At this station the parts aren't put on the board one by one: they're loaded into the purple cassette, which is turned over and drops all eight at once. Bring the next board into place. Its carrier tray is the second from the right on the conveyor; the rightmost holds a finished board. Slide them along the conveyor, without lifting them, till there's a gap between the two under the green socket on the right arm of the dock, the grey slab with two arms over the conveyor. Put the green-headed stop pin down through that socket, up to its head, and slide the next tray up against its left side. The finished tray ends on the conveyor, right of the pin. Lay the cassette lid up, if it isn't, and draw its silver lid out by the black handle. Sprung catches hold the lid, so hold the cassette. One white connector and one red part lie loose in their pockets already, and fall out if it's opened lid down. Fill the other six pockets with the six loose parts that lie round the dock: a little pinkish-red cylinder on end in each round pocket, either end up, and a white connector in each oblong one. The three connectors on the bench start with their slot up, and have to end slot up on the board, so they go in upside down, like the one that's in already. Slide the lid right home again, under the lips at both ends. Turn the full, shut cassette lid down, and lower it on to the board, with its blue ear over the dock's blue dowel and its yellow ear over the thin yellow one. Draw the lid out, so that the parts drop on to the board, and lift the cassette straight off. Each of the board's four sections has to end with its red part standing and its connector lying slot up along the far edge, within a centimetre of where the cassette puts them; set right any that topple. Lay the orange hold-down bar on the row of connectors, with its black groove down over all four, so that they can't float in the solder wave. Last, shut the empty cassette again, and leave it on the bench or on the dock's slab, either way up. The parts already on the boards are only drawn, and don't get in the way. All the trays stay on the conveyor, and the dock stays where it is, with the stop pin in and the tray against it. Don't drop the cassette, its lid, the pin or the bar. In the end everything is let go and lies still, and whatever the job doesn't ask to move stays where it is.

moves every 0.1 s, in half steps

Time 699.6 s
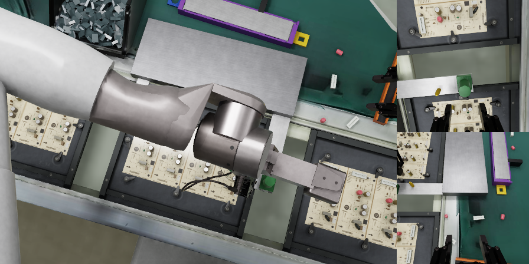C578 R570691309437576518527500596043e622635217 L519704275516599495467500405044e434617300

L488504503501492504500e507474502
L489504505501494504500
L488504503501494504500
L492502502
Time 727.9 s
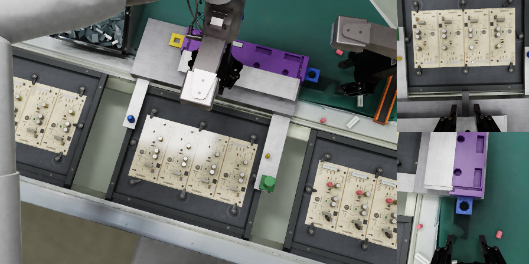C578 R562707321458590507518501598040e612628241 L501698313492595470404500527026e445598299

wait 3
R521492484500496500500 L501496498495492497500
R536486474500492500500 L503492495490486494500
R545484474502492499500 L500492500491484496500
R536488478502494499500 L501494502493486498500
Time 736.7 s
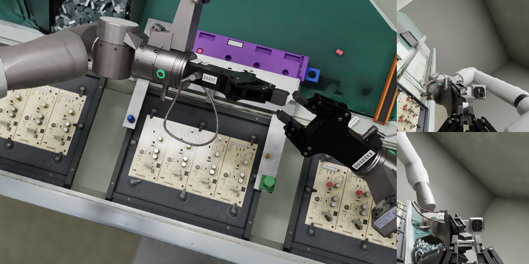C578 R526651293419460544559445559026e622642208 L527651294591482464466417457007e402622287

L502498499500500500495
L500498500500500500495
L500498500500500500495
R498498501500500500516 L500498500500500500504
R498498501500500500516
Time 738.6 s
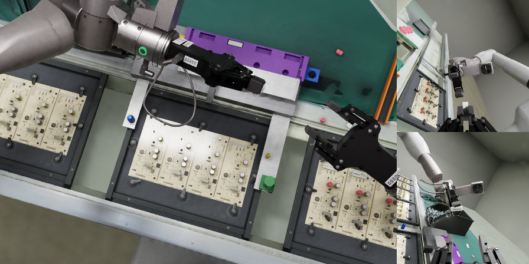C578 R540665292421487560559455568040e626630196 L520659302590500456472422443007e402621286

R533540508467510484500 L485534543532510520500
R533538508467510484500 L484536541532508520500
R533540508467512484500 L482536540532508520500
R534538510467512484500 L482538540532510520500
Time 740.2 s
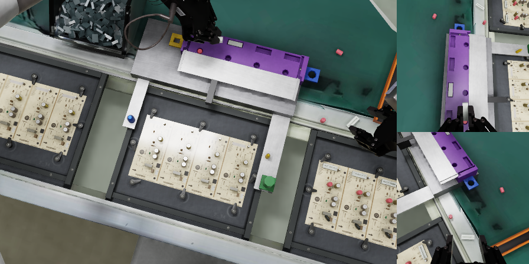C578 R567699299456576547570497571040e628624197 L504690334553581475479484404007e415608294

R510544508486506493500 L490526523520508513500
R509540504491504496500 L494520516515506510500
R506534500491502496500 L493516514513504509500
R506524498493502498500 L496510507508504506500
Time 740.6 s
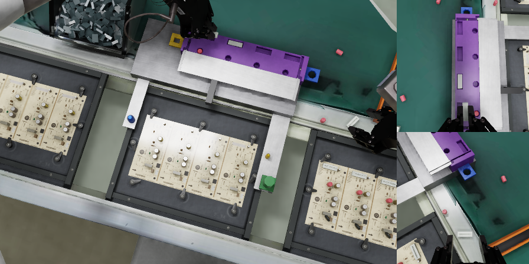C578 R569706300460581542573500569040e627628202 L502694338545588484476495403007e416606295

R500510500 L499512504505504503500
R502504499 L499514504505502503500
L497518505505502505500
L496518501503502505500
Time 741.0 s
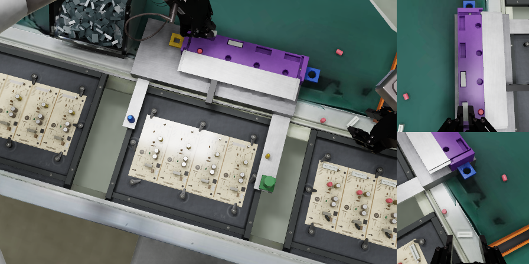C578 R569707300460582542573500569040e627628202 L502696340543589487475498403007e417606295

L498518501503502503500
L497518503503502503500
L498514501503502503500
L498508501
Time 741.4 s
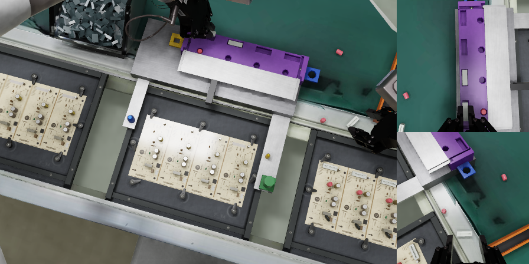C578 R569707300460582542573500569040e627628202 L501698341542590489474500403007e418607295

L499506498e498510499
L499504498
L501502496
hold
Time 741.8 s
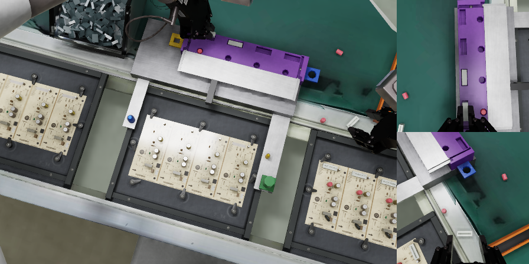C578 R569707300460582542573501569040e627628202 L501699340541591489474500403007e417608295

hold
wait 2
L500506500
L499512502
L499510502
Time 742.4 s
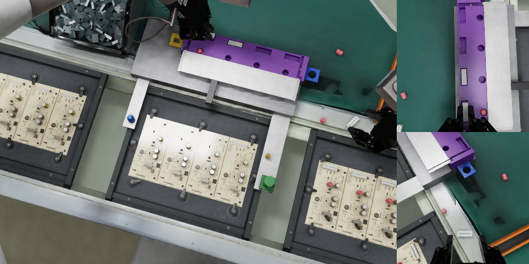C578 R569707300460582542573501569040e627628202 L501700340541590489474500403007e417608295

L500510500
L500512500
L500510500
L500506500
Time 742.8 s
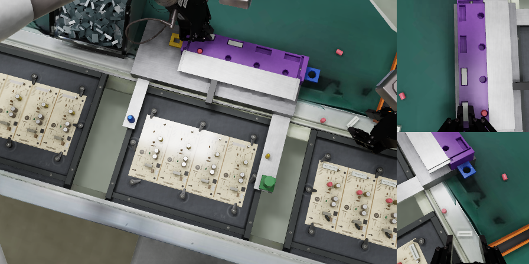C578 R569707300460582542573501569040e627628202 L501701340541590489474500403007e418609296

hold
hold
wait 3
R493510506 L500498500500500500514
R489520511 L500496500500500500512
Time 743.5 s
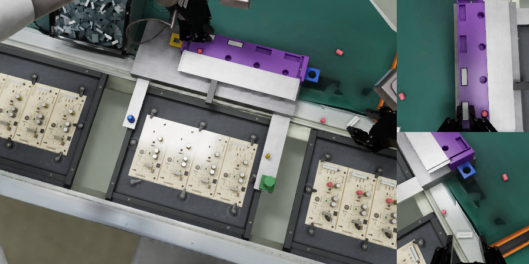C578 R569708301460582542573501569040e627629203 L501702340541591489474500404014e418609296

R487524512 L500496500500500500510
R489524511
R494514508502500499494 L503468497501500496500
R499508502500498500494 L507438494502500491500
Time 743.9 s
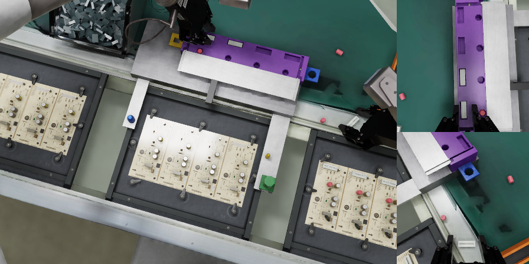C578 R567712302460582541573501569038e626631206 L501698340542590489474500404019e416608295

R502502501500500500491 L506448498502500491500
R501500502502500499487 L511468495502500485500
R501498502502500499487 L517476485503498479500
R500470500500500500487 L518476483503498472500
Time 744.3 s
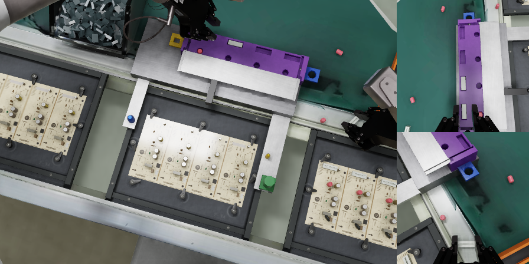C578 R567712302460582541573501569025e626631206 L504691338553584491474506404019e411608292

R501442502501500502487 L520480480503500472500
R492432510501502510494 L518484481501498473500
R489442511496502518494 L519482478501498473500e463532477
R485456512493502527494 L518482481503498472500e462532475
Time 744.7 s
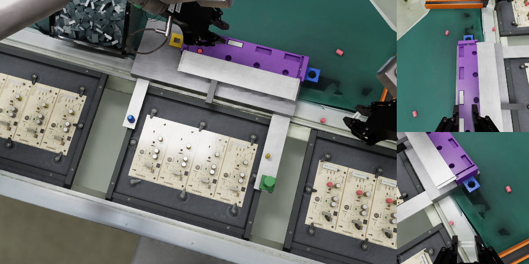C578 R564702302454579539572508569025e627628205 L507688335566575493476512404019e404611289

R486462518492506531504 L520480480502498470500
R482468517492506533500 L517482479502498470500
R479470516492504533500 L518482481503498472500
R479474514490504534500 L518484481501498473500
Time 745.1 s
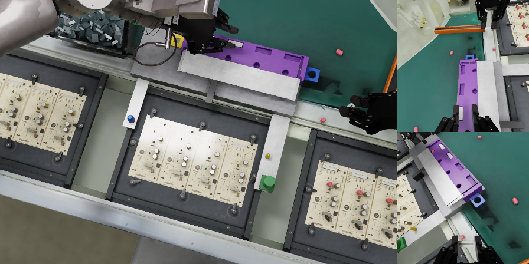C578 R560695305437569536570530565025e626629206 L511684332580560496480519404019e399616284

R479474516489506536500 L518482481503498472500
R479474514489506536500 L515484479503498472500
R481474513490504534500 L515482479501498473500
R479474514490504534500e489530511 L516484481501498473500
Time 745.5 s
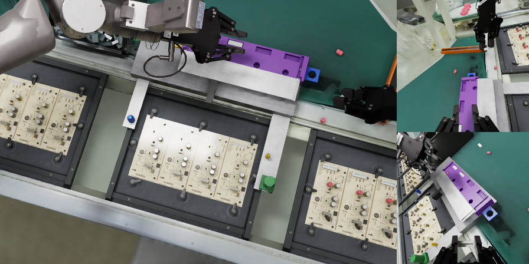C578 R555689307421551533559554559025e625633210 L515680327592540498486525404019e396620282

R477474516491506536500e489532511 L516482483503498472500
R476474512489506536500 L516484481503498472500
R478476512488504534500 L518484481503498472500
R478474512491504536500 L517486479502500475500
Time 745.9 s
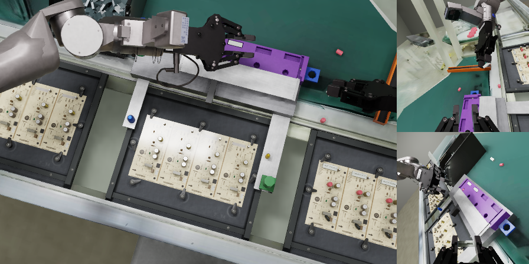C578 R550683310411531533545572553025e622638212 L519676324598521500493530405019e396625281

R478474512489504536500 L520484480502500475500e505536497
R478476512488504534500 L518484483503498472500e507540496
R476474512488504534500 L518484483502498470500
R476474512489504536500 L518486481501498473500
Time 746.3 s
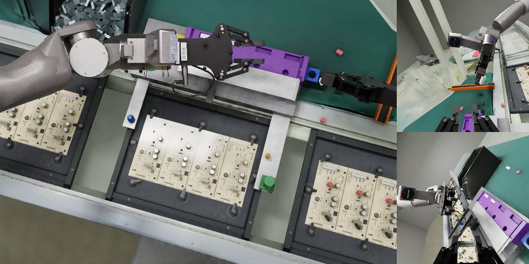C578 R545677312406510534525585545025e620643215 L523672320600501501500533406019e398631281

R476476512489504536500 L518484483502498475500
R476476512489504536500 L518484483503500474500
R476476511489504536500 L518484483503500472500
R480478510490504532500e477536500 L517486485502498475500
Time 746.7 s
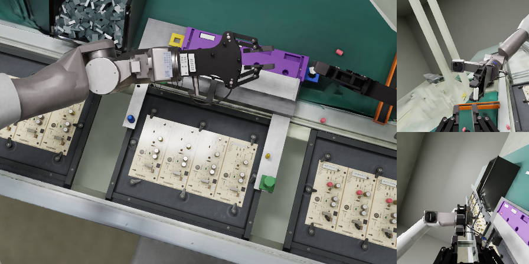C578 R540671315408489536504592538025e616648217 L526668316598483501507535406019e402638282

R481482507493504527500e479534499 L515490486501498479500
R486484508494504522500 L512490491502498483500e514540490
R493492504497502511500 L507494496501500489500e507532488
R495492503496500509500
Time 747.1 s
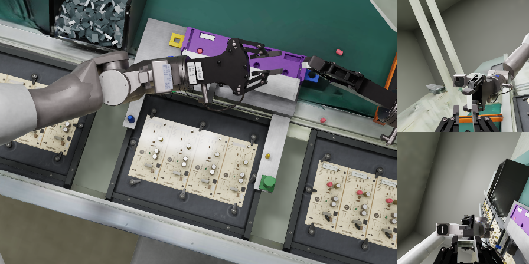C578 R538669316410478539492594535025e613653217 L528667314596473501510535407019e405644281

R495488505497500511500
R491488505495502514500
R491488505495502514500
R488490503497502513500
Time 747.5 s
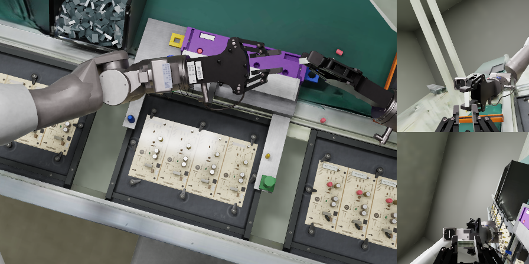C578 R536667317413471540484593532025e612654217 L528667315596473501511535407019e405644280

R492492502499500511500 Le495510491
R498496501 Le495510491
hold
hold
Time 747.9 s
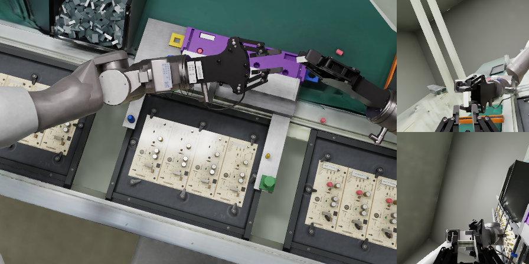C578 R536666317414469541481593532025e611656218 L528666315596472501511535407019e405646280

hold
L522496498
L547490498
L548486495498502501500
L535486499
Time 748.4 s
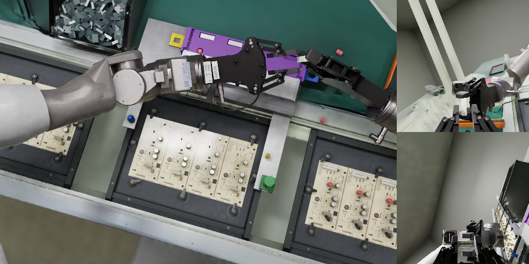C578 R536666317414469541481593532025e611656218 L535666314596474501510534406019e408647281

L515490500e506510498
L506494500e501510496
L500498500499498498494
L500500500500500500494
